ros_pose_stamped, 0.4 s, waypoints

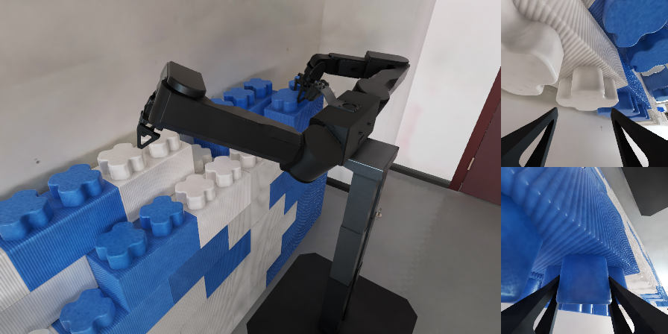R 330 -356 1078, 37 26 -89, -70 71 -9, 55. L 495 352 1145, 39 37 -84, -69 72 -1, 72. Camera -274 885 1640, 47 -68 -56, -82 -57 0
right_pose: {position: {x: 0.3298, y: -0.3565, z: 1.0779}, orientation: {x: -0.376, y: 0.897, z: 0.048, w: 0.228}}
right_gripper: {position: 0.0552}
left_pose: {position: {x: 0.4948, y: 0.3519, z: 1.1446}, orientation: {x: -0.360, y: 0.890, z: 0.102, w: 0.261}}
left_gripper: {position: 0.0717}

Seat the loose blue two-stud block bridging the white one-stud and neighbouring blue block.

right_pose: {position: {x: 0.3278, y: -0.3676, z: 1.0619}, orientation: {x: -0.368, y: 0.896, z: 0.076, w: 0.237}}
right_gripper: {position: 0.0405}
left_pose: {position: {x: 0.4952, y: 0.3517, z: 1.1439}, orientation: {x: -0.360, y: 0.890, z: 0.102, w: 0.260}}
left_gripper: {position: 0.0731}
